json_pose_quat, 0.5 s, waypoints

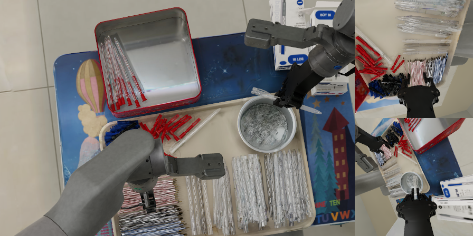R 341 -164 116, -24 39 -89, 87 -32 -37, 9. L 202 105 18, -15 -1 -99, -99 -7 15, 45. Camera 158 52 1198, 15 -2 -99, -11 -99 0
{"right": {"position": [0.341, -0.164, 0.116], "rotation": [0.235, -0.813, -0.533, -0.009], "gripper": 0.009}, "left": {"position": [0.202, 0.105, 0.018], "rotation": [0.054, 0.731, -0.678, -0.052], "gripper": 0.045}}

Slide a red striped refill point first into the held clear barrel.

{"right": {"gripper": 0.000}, "left": {"position": [0.206, 0.106, 0.018], "rotation": [0.056, 0.731, -0.678, -0.052], "gripper": 0.046}}
